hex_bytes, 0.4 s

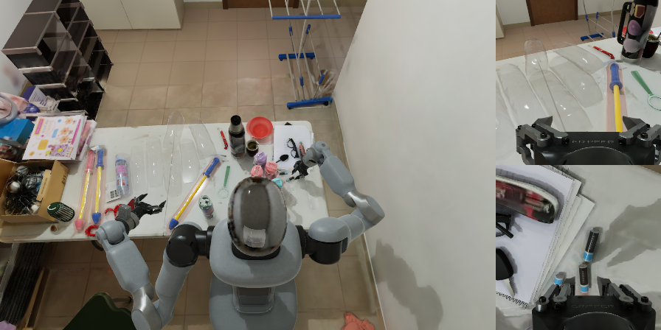R 249 1370 673, -26 97 1, 37 11 -92, 32. L -457 1213 488, 29 58 76, 93 0 -36, 102. Camera 1410, -1 88 48, 100 1 0

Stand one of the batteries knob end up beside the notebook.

80B7F49197EB7EF770B18800800800800800800000
